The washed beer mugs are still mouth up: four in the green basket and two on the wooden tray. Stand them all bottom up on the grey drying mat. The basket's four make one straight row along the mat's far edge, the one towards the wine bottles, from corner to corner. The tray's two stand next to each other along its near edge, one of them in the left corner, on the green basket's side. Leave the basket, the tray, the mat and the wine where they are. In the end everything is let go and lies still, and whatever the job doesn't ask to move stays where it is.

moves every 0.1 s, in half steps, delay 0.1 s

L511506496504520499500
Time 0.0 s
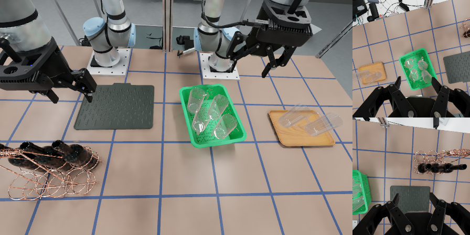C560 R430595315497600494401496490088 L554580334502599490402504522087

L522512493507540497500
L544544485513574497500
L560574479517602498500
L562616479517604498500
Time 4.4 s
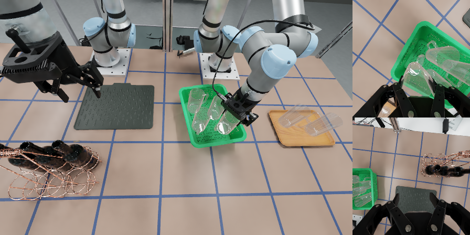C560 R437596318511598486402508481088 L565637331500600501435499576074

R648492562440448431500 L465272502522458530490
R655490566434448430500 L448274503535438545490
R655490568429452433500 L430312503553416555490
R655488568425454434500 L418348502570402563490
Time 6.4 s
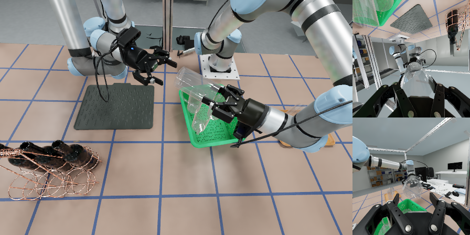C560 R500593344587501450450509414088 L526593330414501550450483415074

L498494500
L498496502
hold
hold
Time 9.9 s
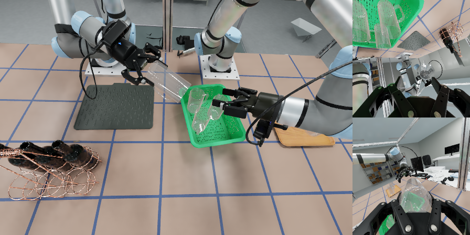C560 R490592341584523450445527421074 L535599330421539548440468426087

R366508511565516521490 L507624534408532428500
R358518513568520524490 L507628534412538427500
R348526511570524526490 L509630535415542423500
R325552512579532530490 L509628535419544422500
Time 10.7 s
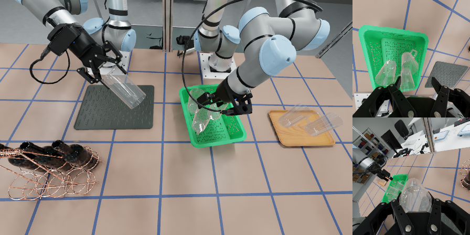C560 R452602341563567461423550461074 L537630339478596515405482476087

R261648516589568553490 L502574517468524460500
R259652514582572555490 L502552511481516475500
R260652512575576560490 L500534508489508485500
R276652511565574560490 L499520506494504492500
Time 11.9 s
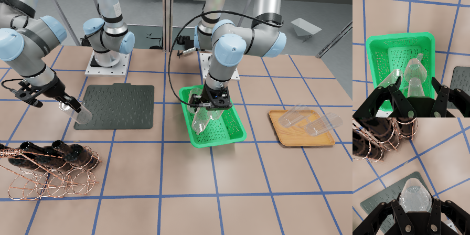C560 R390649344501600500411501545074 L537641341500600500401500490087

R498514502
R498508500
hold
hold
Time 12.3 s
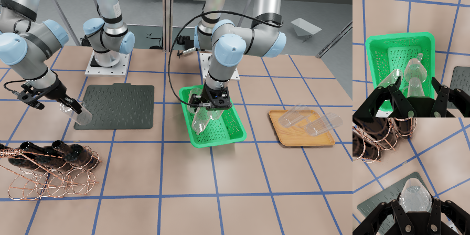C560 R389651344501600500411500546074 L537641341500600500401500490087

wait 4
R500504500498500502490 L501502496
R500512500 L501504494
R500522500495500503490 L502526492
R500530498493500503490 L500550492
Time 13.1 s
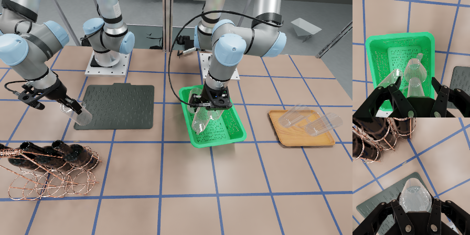C560 R389652344500600499411500546074 L537641341500600500401500490087

R502530498 L501572494
R502526498 L500586498
R502518500 L502578498
R502510500 L502564500
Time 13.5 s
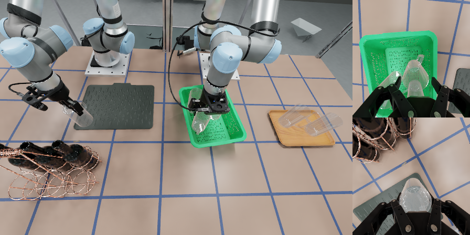C560 R389655343499600497411501546074 L537648340500600500401500490087

R500500500 L500500500
L500500500
R500498500 L500492500
R500496500 L500494498
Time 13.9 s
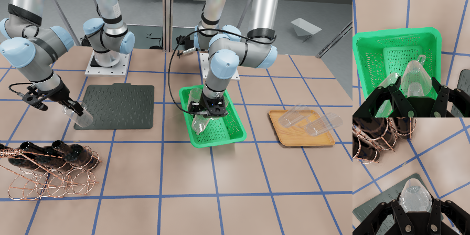C560 R389655343499600497411501546074 L537652340500600500401500490087

R500496500
R500496500
R500496500
R500496500
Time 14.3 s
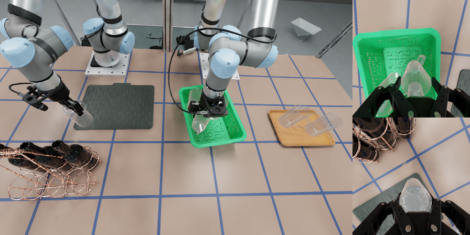C560 R389655343499600497411501546074 L537651340500600500401500490087

R502494502496500501490 L500508500
R501494506491500502490 L500516500
R502496509489500502490 L500522500
R502500511489500502490 L500526502
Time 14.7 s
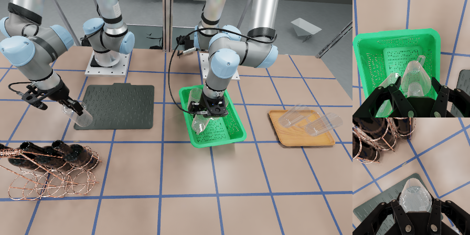C560 R389655344499600496411501546074 L537652340500600500401500490087

R502502509492500500490 L501522504
R501502506 L501516504
R501500504498500500515 L502508502500500500460
R502498502498500500515 L500500502500500500460
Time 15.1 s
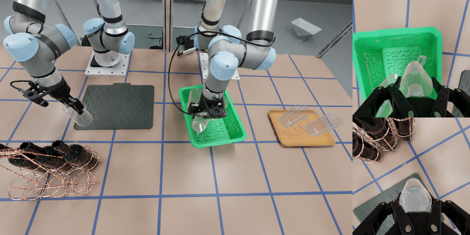C560 R389654345498600492411502546074 L537654340500600500401500490087

R502488502500500500514 L500488502500500500460
R502480502500500500514 L500476502
R504436501500500500514 L500430502500500500460
R504396499 L500388500500500500460
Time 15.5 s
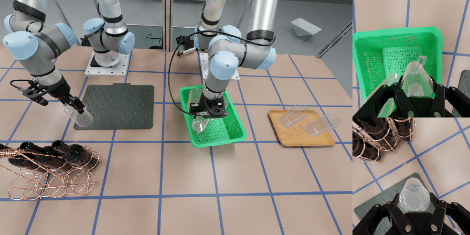C560 R389653345498600492411502546088 L537653340500600500401500490075

R525352499495494493500 L500344502502500502460
R545320500491488486500 L500314502
R592300500482476471500 L496294501508490512490
R631288501472466459500 L494284499512482519490
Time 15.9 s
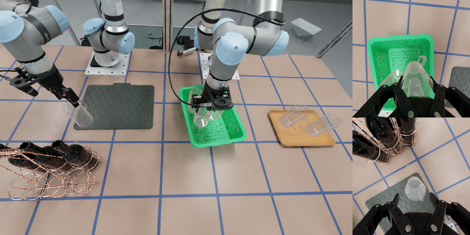C560 R392638345501599490410506544088 L537636340500600500401500490075

R676284501461458446500 L487282495525466536490
R709280502452450438500 L481282492538452550490
R731302503443446434500 L476314486554440561490
R741324503435446432500 L473346484565430568490
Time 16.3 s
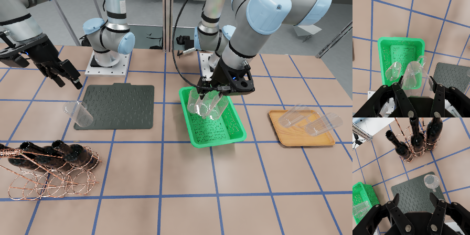C560 R411612344524595478408529526088 L536611339486599508403489477075

R747372504429448433500 L472394479578428571490
R747414504427450434500 L470432477587426571490
R731450505427456441500 L471458475596430567490
R716472505430460445500 L472474471602434564490
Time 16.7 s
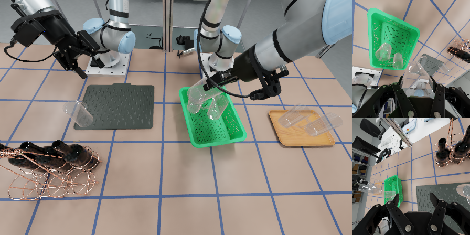C560 R440595344554575462418557495088 L532596338454584528420475445075

R693484508437468451500 L474482470610442559490
R672492510442474456500 L474486470614448558490
R655494512447478461500 L474488468617458553490
R642496514453482465500 L476490468620466551490
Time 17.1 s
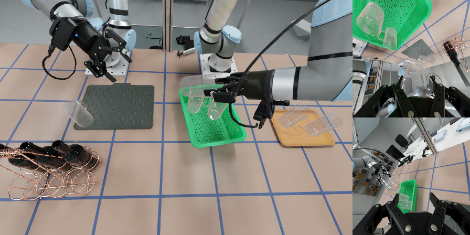C560 R464593343573549453434567466088 L529594335427552544442488419075

R636498514454484467500 L480492471607476545490
R633500511454486467500 L483494474594484538490
R633500511454488467500 L488496479570490528490
R633502511452490467500 L491498484549494519490
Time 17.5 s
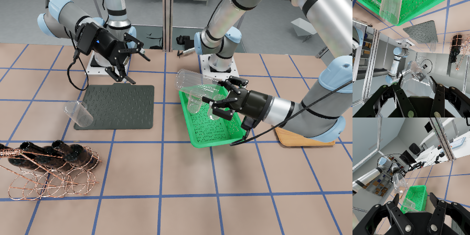C560 R479592343582530450445567450088 L526593332415514550452516414075

R631502511454492467500 L496498489528498512490
R627502508454494469500 L497500493515498505490
R603502509463496473500 L499500496507500504490
R576502509474496480500
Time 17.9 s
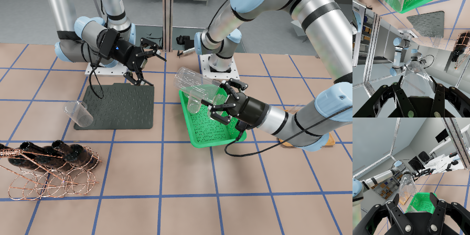C560 R493592344586511449454562436088 L526592330414501550452526416075

R548502507484498488500
R526502504491498494500
R514502501
R506502499
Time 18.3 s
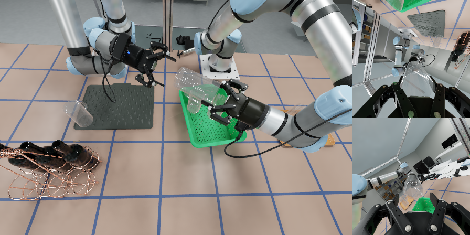C560 R500592345587501450459559430088 L526592330414500550452527417075

R504502501
hold
hold
hold
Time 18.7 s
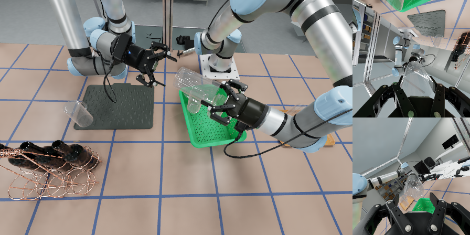C560 R501592345587500450459558430088 L526592330414500550452527417075

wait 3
R503498495500502500500
R508496490
R528496476
R547496465502504500500
R561498458
R570498454
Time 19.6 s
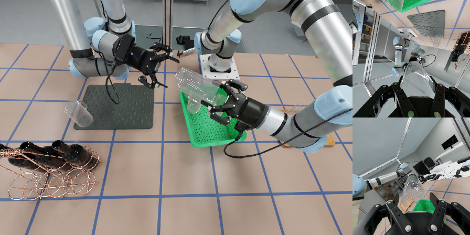C560 R504591342586500449459559430088 L525592330414500550452527417075

R560500462
R550500470
R533500481
R519500488
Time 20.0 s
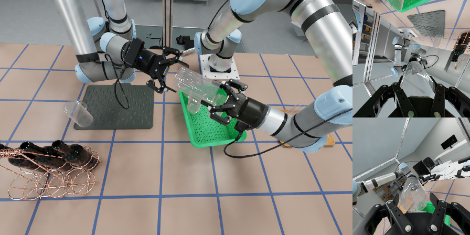C560 R511591338586501448458559431088 L525592330414500550452527417075

R510500494500500500460
R502500498500500500460
R500500500500500500460
hold
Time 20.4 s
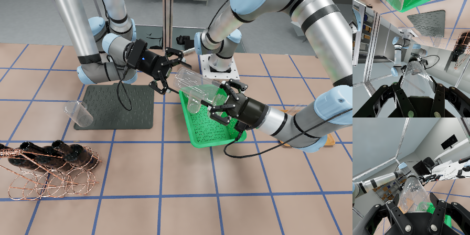C560 R513591337586501448458559431082 L525592330414500550452527417075

R498500500500500500460 L502502500500500500514
R498500500500500500460 L502502498500500500512
R493500503500500500460 L509500496500500500512
R488500508500500500460 L516500491500500500512
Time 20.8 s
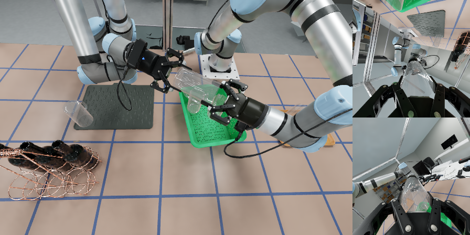C560 R513591337586501448458559431072 L525592330414500550452527417076

R474500515 L530500484500500500510
R464498523 L540502476
R449498527503500503490 L552502477491500496500
R436498531509500504490 L560504481483500492500
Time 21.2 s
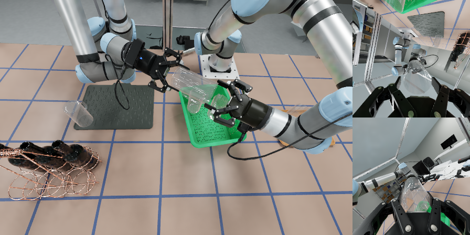C560 R510592338586501448458559431072 L528592329414500550452527417087

R418500529522500511490 L559508501461502483500
R406500524533500516490 L557514519443504473500
R398502518545502520490 L556530543420510464500
R392504515552504524490 L557550558403516456500
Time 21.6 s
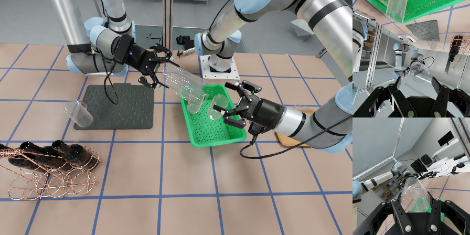C560 R501592341585509448455563436072 L535593328414512550452518414087

R389512512557508527490 L558578568394524450500
R384518513559510528490 L561600573389532444500
R380532514563512531490 L563616576390540441500
R376542515564514533490 L565626574393548437500
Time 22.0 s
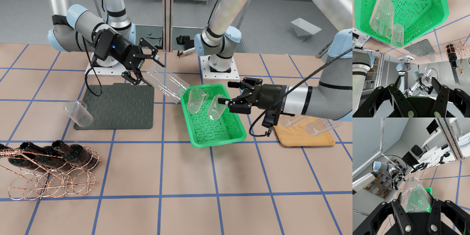C560 R487593341582530450446570453072 L542601337425549545445492417087

R363566516570520536490 L565630576398556434500
R349584515575524541490 L563632574403560431500
R332608518582532547490 L563632574409566428500
R319624519587538552490 L563632574416570426500
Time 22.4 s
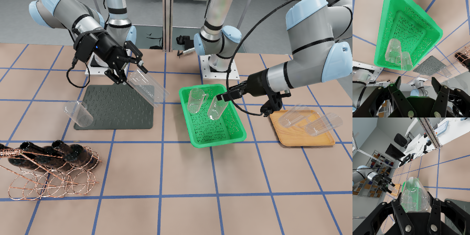C560 R471600342572554456433571479072 L550617346452582530424478439087

R309634521585546558490 L559622567428566428500
R303640519584550562490 L554614561439562433500
R299642518582556565490 L541594546457548447500
R297644518577558569490 L531576536468536458500
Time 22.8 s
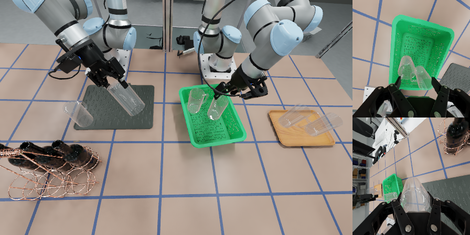C560 R449616343549582470418554516072 L557633355485598510406488468087

R308642514567558568490 L519552523481522473500
R321640513559554567490 L511536513489512485500
R354630510545546555490 L505520507494506492500
R386620507533536546490 L502512502
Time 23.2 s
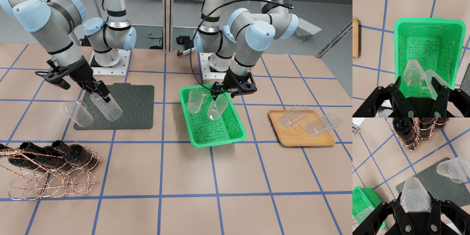C560 R426634345518598489415521548072 L560640358499600501402499480087

R423598505522524532490 L500506500
R452578502512514521490
R475556503508508512490
R487538501503504505490
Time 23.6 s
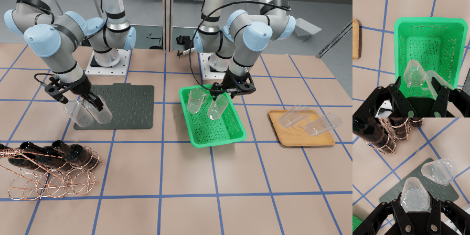C560 R415647346502600499419502559072 L560641358500600500402500481087

R494522501
R498512500
R498506500
hold
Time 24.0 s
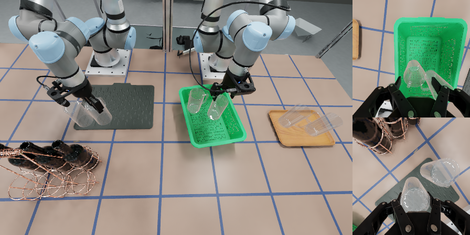C560 R414650346500600500420500560072 L560641358500600499402500481087

hold
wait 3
R500502500 L501506504
R500506500 L501512506
R500512502 L503534507
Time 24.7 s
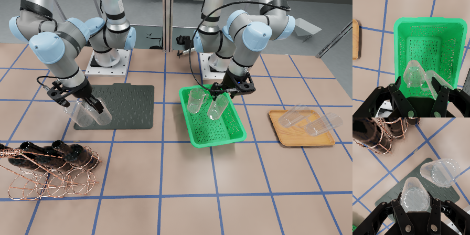C560 R414650346501600500420501560072 L560641359500600499402500481087

R500518502 L503554507
R500516502 L503570505
R500514500 L502580502
R500510500 L502570500
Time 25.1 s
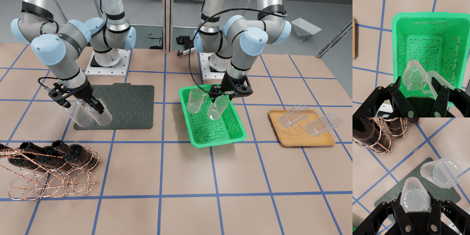C560 R414652346501600500420501560072 L560647359500600500402500481087

R500506500 L502556500
L502536500
L502520500
R500500500502500502516 L500506500500500500460
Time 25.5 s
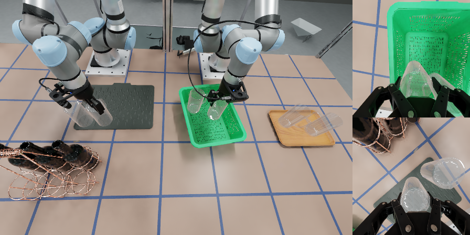C560 R414653346501600500420501560072 L560654359500600500402500481087

R500498500502500502516 L500498500500500500460
R500486500502500502516 L500484500500500500460
R500474500500500502516 L500474500
R504430499498500500515 L500428498500500500460
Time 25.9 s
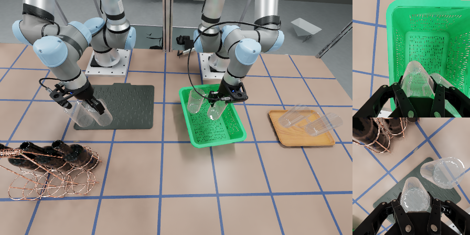C560 R414653346500600501420500560080 L560654360500600500402500481075

R508390500497502497500 L500386498500500500460
R533346499491504486500 L500342498500500500460
R558316499485506474500 L498310498
R599296498476512454500 L492292492506504512490
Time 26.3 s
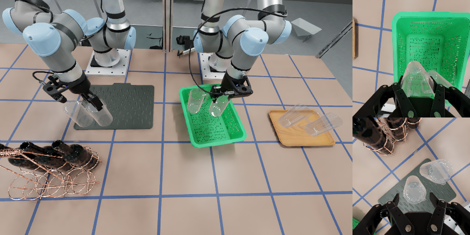C560 R415642346502600499421502561088 L560643359500600500402500481075

R634286497468516440500 L482280488510508519490
R664282498462518424500 L464278476520518539490
R685280498458520415500 L451276464527524555490
R697306499457520408500 L437308453533530573490
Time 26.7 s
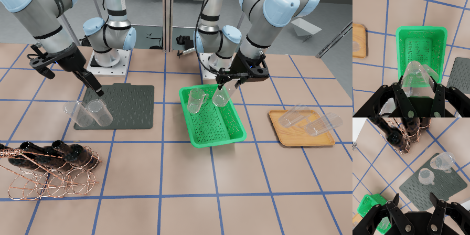C560 R430617345524596487428527564088 L558618358492600505401493485075

R701334498458520404500 L427338443536534586490
R697382499460518405500 L422386437536534596490
R688422501463516408500 L419426431534534602490
R671452504468512415500 L418454428532532606490
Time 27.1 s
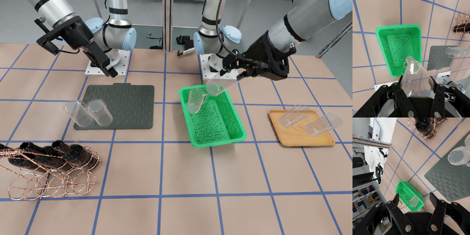C560 R454597344556576467451562561088 L549598352462590523408462495075

R656472508472508422500 L419472424529528609490
R639482511475506429500 L419480422524524610490
R626488512478504436500 L419484422522522612490
R618492512481502440500 L423486423520516611490
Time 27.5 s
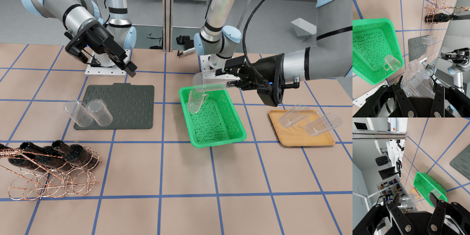C560 R473593343575549455478582554088 L539594344432561541433426499075

R614494513482502443500 L425488424519512609490
R612494513482502443500 L433490432517508598490
R612496513482500443500 L442492440514504585490
R608496512482500445500 L457494453511502562490
